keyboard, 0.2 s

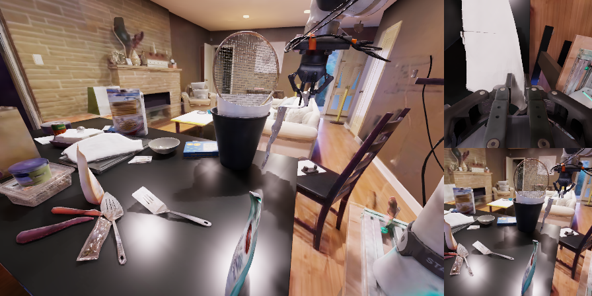R 282 80 590, 0 100 0, 90 0 -43, 18. Camera 431, 2 41 91, 100 -4 0

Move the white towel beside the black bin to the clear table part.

> a17 f1 s21 x18
